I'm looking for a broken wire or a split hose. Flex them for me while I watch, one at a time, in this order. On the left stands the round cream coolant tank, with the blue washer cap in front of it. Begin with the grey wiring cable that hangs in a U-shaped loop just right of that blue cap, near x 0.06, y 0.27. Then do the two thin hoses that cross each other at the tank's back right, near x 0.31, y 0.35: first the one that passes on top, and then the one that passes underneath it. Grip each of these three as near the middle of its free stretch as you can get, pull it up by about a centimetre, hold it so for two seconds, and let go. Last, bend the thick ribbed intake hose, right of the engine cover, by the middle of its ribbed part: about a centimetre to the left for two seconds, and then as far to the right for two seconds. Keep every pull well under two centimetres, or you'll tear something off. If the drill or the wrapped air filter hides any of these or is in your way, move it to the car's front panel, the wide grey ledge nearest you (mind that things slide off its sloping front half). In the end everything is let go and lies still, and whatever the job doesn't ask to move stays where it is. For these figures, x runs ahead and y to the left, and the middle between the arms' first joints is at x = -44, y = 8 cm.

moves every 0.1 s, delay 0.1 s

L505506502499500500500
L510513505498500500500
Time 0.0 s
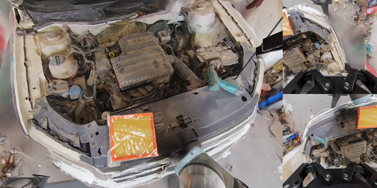C559 R587563322500587549400501499088 L365564322500589546400499501088

L523528511495500500488
L533541516492500500488
L545556522489500500476
L554567525487499500476
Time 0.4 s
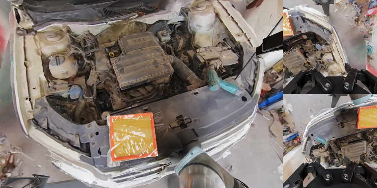C559 R587563322500587549400501499088 L370569324500590543400499501084

L559574528486499500473
L563578529485499500477
L565580530484499500474
L565581530484500500478
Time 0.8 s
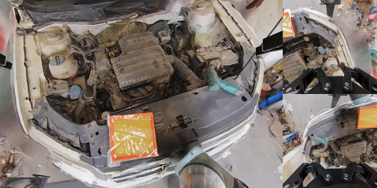C559 R587563322500587549400501499088 L385589331500595531400499501057

L566582530484500500476
L566582530484500500480
L566582530484499500487
L566582530484499500491
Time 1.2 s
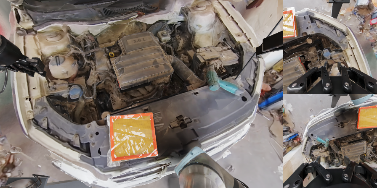C559 R587563322500587549400501499088 L399606338500598520400499501039

L565581530485499499500
L565581530485499499500
L558578527488500499500
L552575524490500500500
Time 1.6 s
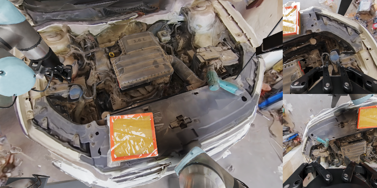C559 R587563322500587549400501499088 L414625345500600507400500500032

L544572520494500500500
L538570518496500500500
L530560514
L524551512
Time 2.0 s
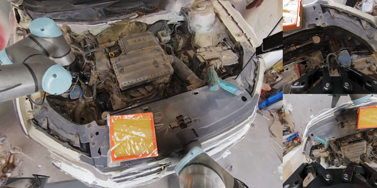C559 R587563322500587549400501499088 L426645350500600500400500500032

L516535508
L510522505
L506512503
L503506501
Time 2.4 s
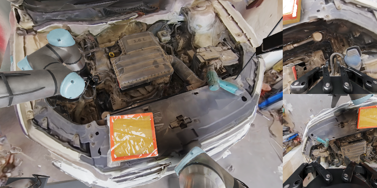C559 R587563322500587549400501499088 L430653352500600499400500500032

L502503500
hold
hold
L499498499
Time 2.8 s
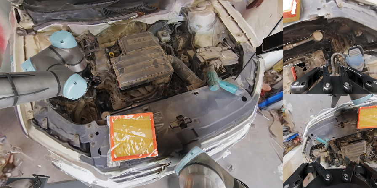C559 R587563322500587549400501499088 L430654352500600499400500500032

L499498500
L499498500
L499498500
L499498500
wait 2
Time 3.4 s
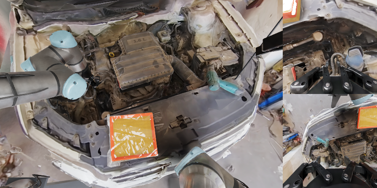C559 R587563322500587549400501499088 L430654352500600499400500500032

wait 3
L500508500
L500516500
L500527500
L499538500
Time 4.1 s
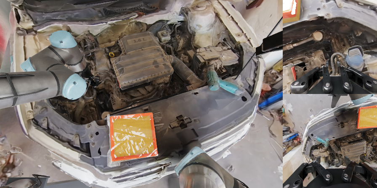C559 R587563322500587549400501499088 L430654352500600500400500500032

L499539500
L499537500
L499532499
L500528499
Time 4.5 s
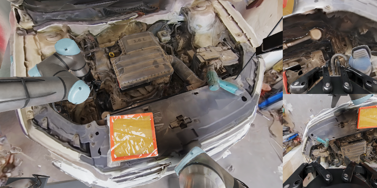C559 R587563322500587549400501499088 L430664353500600500400500500032

L500520499
L500514499
L500508499500500500468
L500505499500500500468
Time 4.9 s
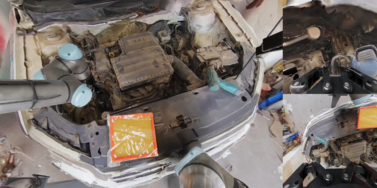C559 R587563322500587549400501499088 L430668353500600500400500500032

L500503499500500500468
L500502499
L500502499500500500478
L501501499500500500486
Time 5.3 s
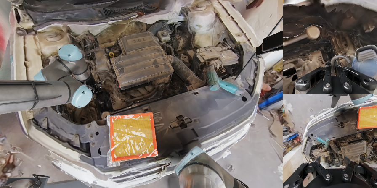C559 R587563322500587549400501499088 L430669353500600500400500500015

L501501499500500500486
L501501500500500500486
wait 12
L502497500
L502496500
L501492501
L501488502
L501487503
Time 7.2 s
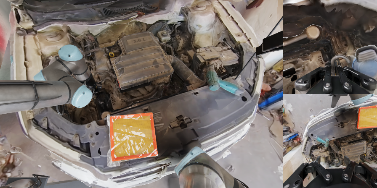C559 R587563322500587549400501499088 L429668353500600500400500500014

L501487503
L501490503
L502492502
L502494502
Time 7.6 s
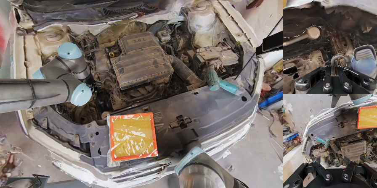C559 R587563322500587549400501499088 L429666353500600500400500500014

L502495502
L502496501
L502496501
L502496501
L502496501
L502497501
L502497501
L502497501
L502497501
L502497501
L502497501
L502497501
L502497501
L502497501
L502497501
L502497501
L502497501
L502497501
L502497501
L502497501
L502497501
L502497501
L502497501
L502497501
L502497501
L502497501
L502497501
L502500500
L502503500
L502507499
L503510498
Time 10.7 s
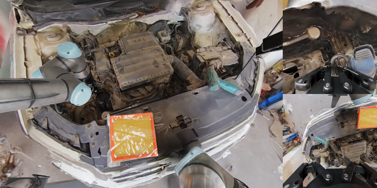C559 R587563322500587549400501499088 L429666353500600500400500500014

L503510498500500500519
L503508498500500500519
L502505499500500500519
L502503499500500500519
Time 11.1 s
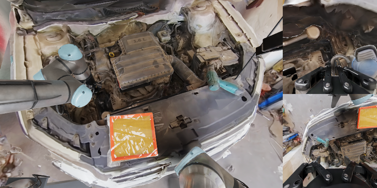C559 R587563322500587549400501499088 L429668353500600500400500500016

L502501499500500500515
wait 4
L500492500
L499483500
L499465500
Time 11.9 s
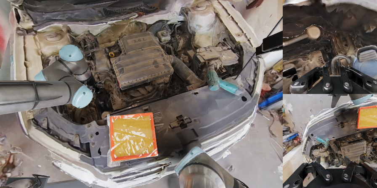C559 R587563322500587549400501499088 L430668352500600500400500499033

L500448502
L497436508
L495429513
L489431526500488500500
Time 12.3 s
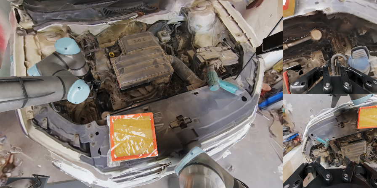C559 R587563322500587549400501499088 L430657353499600500400499500033

L483436537500476500500
L476446553500463500500
L470454566500454500500
L466461576501449500500
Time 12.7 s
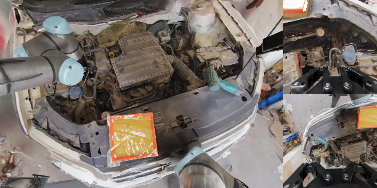C559 R587563322500587549400501499088 L426642362500600499402499479033

L463467582500446500500
L462470585500444500500
L460471587500444500500
L460472587500444500500
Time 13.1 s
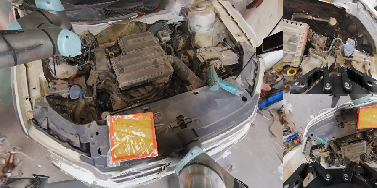C559 R587563322500587549400501499088 L419635379500600499418499443033

L460472587501444500500
L462481581501449500500
L464490576501454500500
L472504558500467500500
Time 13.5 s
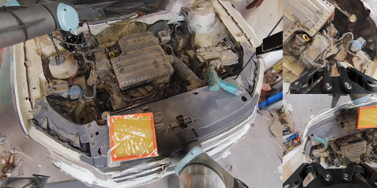C559 R587563322500587549400501499088 L409629402500600500456500410033

L479515543500479500500
L486515527500488500500
L491512515500494500500
L495507508
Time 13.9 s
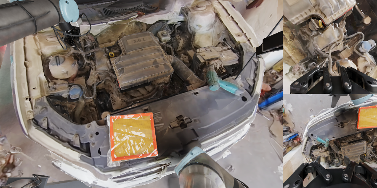C559 R587563322500587549400501499088 L405632412500600500472499404033

L497503505
L498501503
L498500502
L498499502
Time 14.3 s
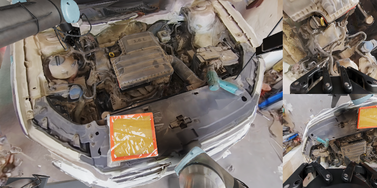C559 R587563322500587549400501499088 L404633413500600500473499404033

hold
hold
hold
hold
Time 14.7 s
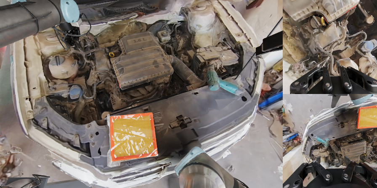C559 R587563322500587549400501499088 L404632413500600500473500404033

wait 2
L500507499
L500513499
L500523500
L499531500
L500531500
L499529500
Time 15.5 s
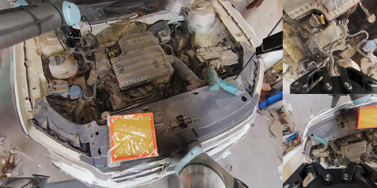C559 R587563322500587549400501499088 L404636413500600500473500404033

L499526500
L499523500
L500517500
L500511500
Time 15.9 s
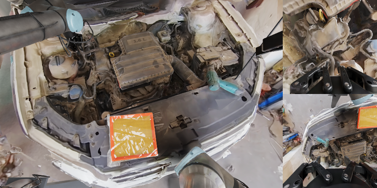C559 R587563322500587549400501499088 L403643413500600500473500404033

L500507499500500500468
L500504499500500500468
L500503499500500500468
hold
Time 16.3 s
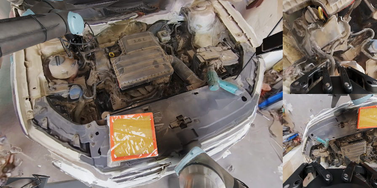C559 R587563322500587549400501499088 L403645413500600500473500404022

L500501500500500500478
L500501500500500500482
L500501500500500500482
L500500500500500500482
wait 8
L500498501
L501495501
L501491503
L502486505
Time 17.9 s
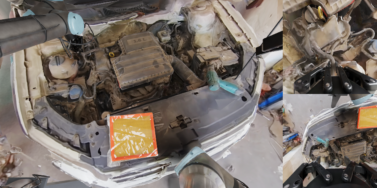C559 R587563322500587549400501499088 L403645413500600500473500404019

L502485505
L502485506
L502487505
L502490504
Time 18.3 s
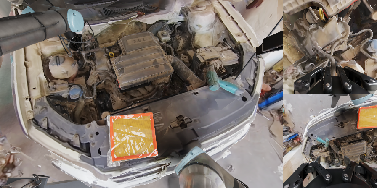C559 R587563322500587549400501499088 L404643414499600499473499404019

L502492503
L502493503
L502494503
L502494503
L502494503
L502494503
L502494503
L502494503
L502493503
L502492503
L502492503
L502492503
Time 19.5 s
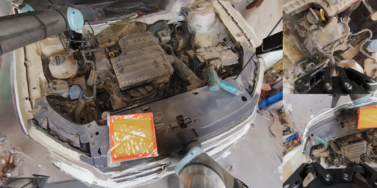C559 R587563322500587549400501499088 L404641414499600499473499404018

L502493503
L502493503
L502493503
L502493503
L502493503
L502493503
L502494503
L502494503
L502494503
L502494503
L502494503
L502494503
L502494503
L502494503
L502494503
L502494503
L502494503
L502494503
L502494503
L502494503
L501498501
L501503499
L500508498
L500512496
L500510496501500499516
L500508496500500499516
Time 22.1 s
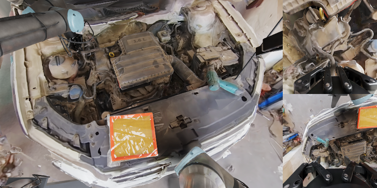C559 R587563322500587549400501499088 L403644414499600500473499404018

L500505497500500499516
L500503498500500500516
L500501499500500500514
hold
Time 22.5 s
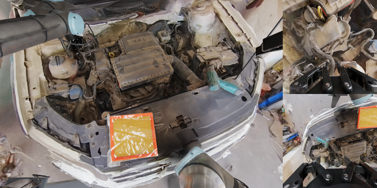C559 R587563322500587549400501499088 L403645413500600499473499404034

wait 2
L500491501
L500482501
L500470503
L499458505
L498463507499511498500
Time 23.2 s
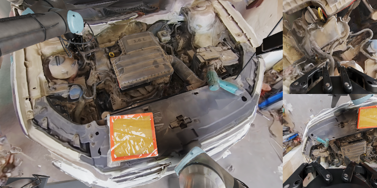C559 R587563322500587549400501499088 L403641413500600499473499404034

L497471508497522497500
L496481510494535496500
L496489511492544496500
L495497513491549495500
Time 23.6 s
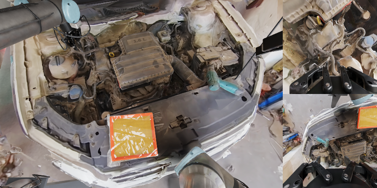C559 R587563322500587549400501499088 L403635415501600496455497411034

L494500514490552495500
L494502514490553495500
L494504514490554495500
L493515517491544496500
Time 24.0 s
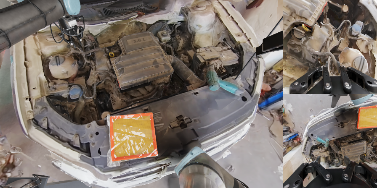C559 R587563322500587549400501499088 L402634418502599488425493434034

L492525520493535496500
L492531519495522497500
L492534517497513498500
L494526512499507499500
